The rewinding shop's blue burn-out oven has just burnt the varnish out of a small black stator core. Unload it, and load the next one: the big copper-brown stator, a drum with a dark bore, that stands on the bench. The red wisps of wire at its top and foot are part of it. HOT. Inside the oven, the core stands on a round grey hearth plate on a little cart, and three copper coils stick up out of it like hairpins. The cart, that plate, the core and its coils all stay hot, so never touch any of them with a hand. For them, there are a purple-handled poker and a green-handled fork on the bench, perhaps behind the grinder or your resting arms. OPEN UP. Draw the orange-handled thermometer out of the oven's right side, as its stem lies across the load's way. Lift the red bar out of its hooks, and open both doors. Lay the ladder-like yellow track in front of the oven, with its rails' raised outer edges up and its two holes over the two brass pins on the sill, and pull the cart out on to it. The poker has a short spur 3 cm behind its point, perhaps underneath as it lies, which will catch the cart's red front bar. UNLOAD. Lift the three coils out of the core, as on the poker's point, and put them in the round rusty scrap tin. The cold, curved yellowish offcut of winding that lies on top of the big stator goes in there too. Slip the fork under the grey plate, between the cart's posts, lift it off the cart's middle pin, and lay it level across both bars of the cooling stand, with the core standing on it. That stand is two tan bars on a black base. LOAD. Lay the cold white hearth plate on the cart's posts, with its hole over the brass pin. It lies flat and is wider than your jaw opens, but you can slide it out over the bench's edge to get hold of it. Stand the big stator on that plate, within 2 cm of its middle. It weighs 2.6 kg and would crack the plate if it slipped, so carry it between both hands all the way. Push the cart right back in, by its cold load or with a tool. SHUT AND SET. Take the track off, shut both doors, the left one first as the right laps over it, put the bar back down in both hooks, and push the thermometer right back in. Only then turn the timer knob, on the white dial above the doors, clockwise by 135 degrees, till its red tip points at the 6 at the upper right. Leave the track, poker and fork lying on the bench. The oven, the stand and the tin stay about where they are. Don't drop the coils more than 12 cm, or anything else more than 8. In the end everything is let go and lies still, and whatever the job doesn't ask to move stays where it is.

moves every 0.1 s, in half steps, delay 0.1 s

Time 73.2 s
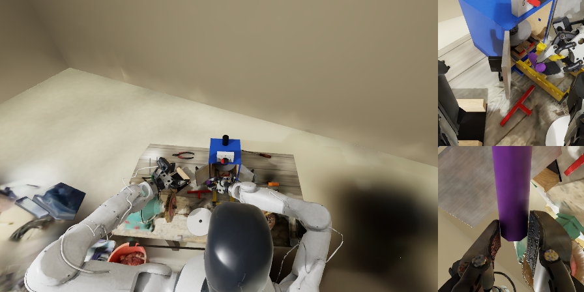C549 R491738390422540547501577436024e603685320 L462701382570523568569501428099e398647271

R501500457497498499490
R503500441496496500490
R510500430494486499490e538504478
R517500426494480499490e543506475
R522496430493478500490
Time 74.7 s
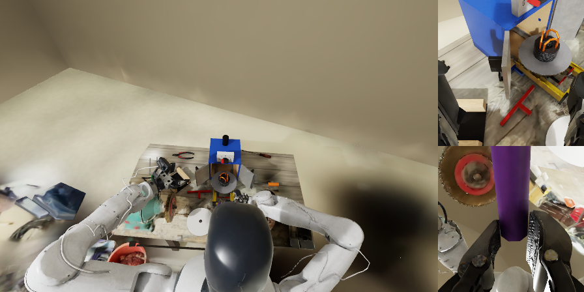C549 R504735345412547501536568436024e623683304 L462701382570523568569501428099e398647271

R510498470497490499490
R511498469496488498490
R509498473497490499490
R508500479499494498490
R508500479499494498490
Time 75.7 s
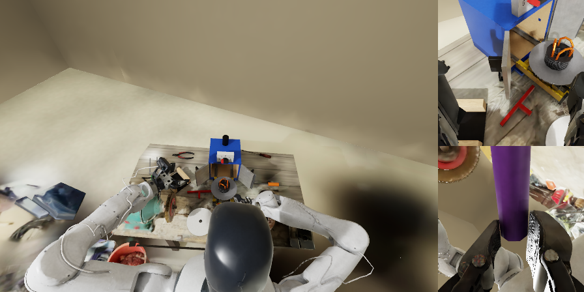C549 R507734335413548488545566441024e626682301 L462701382570523568569501428099e398647271

R505500482497494499490
R504500488
R502502492
R500502493
R501502494
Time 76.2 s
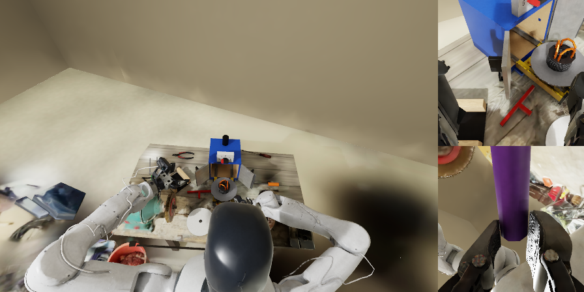C549 R508733333414548485547566441024e626682301 L462701382570523568569501428099e398647271

R501502494
R501502494
R501502494
R501502494
R500502496
R500502496
hold
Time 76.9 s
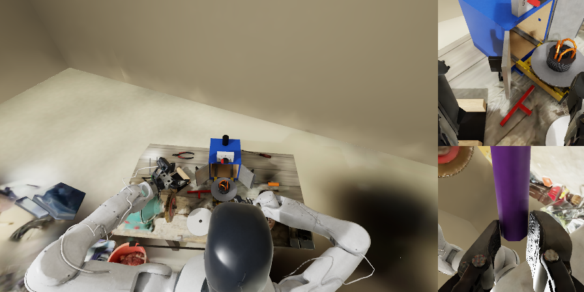C549 R508733333414548485547566441024e626682301 L462701382570523568569501428099e398647271

hold
hold
hold
hold
hold
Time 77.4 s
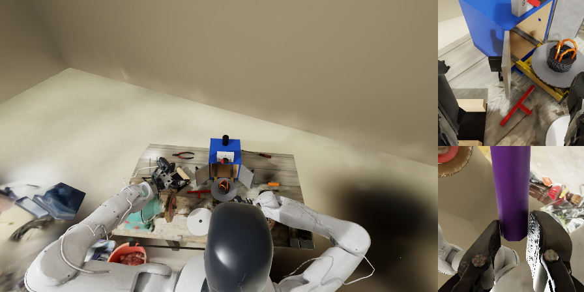C549 R508734332414548485547566441024e626682301 L462701382570523568569501428099e398647271

hold
R500502493
R499500487
R499488479
R498474478
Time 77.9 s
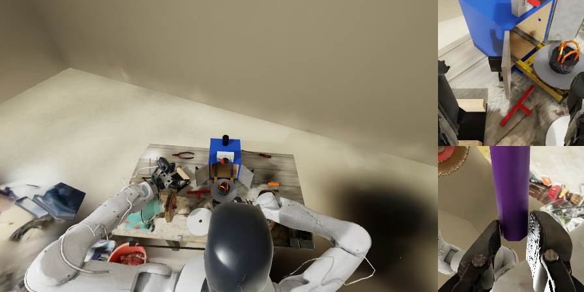C549 R508734330414549485548565441025e627681300 L462701382570523568569501428099e398647271

R493472478504500495490
R488476481509502492490
R483482485515506483490
R479488485520508476490
R470492490525508472490
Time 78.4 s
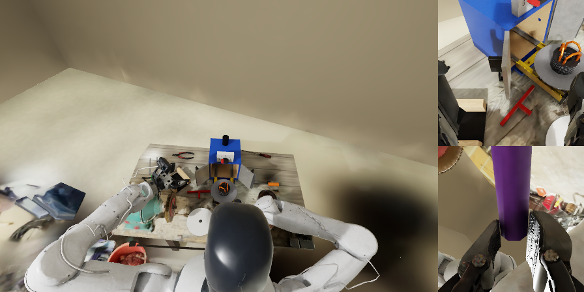C549 R506731325419559491552562442024e626676298 L462701382570523568569501428099e398647271

R466496495527506471490
R461500506527506471490
R457502515527506468490
R456504521525506468490
R454502529526506470490e399444524
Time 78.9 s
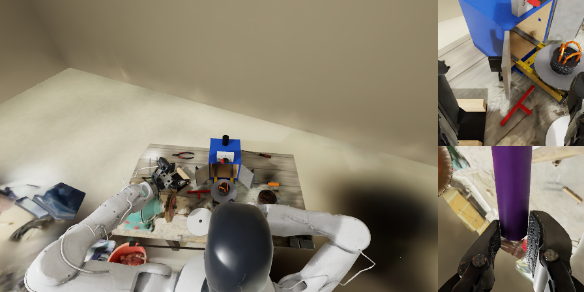C549 R498734325440579510566556449024e610660302 L462701382570523568569501428099e398647271

R453504534523506469490e391452522
R449506535520506468490
R452508540519506474490
R457508541517506478490
R472502527509504487490
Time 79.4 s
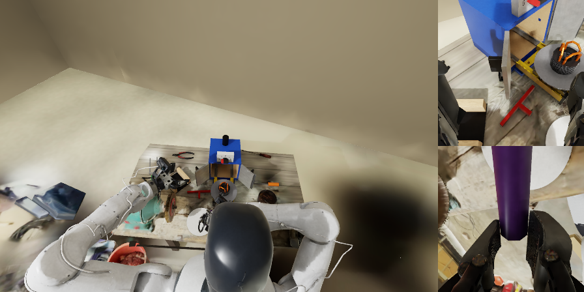C549 R488738333466590526577543453024e585649306 L462701382570523568569501428099e398647271

R489498528
R504496536
R506496536503502501490
R501494523
R498494520e509512511
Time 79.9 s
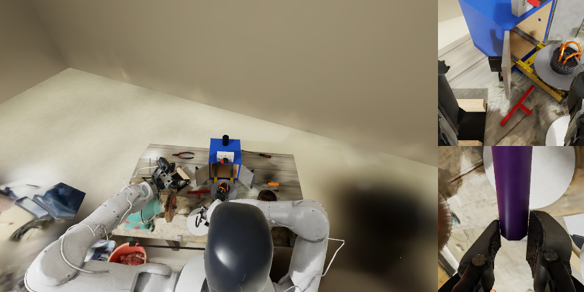C549 R488739339471591529579540453024e579650308 L462701382570523568569501428099e398647271

R500494519e512512511
R500492519
R499492517
R500492519
R500492519
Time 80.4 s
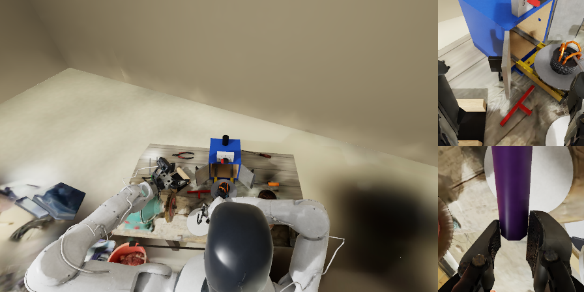C549 R490740342471591529579540454024e581651309 L462701382570523568569501428099e398647271

R502492518
R499492513
R495492508
R494492506
R494492506
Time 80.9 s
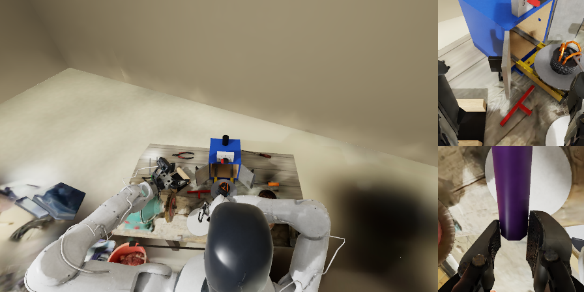C549 R491740344471591529579540453024e582652310 L462701382570523568569501428099e398647271

R494492506
R494492506
R494492506
R493494504
R494496502
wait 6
R500480500
R500460500502500499490
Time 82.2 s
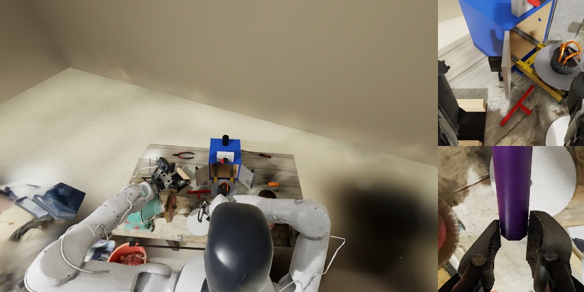C549 R490739345470591530578541453024e582652309 L462701382570523568569501428099e398647271

R500442504508500497490
R502438506510500496490
R510436520512500497490
R520434535512500497490
R539458546508496497490e529490482
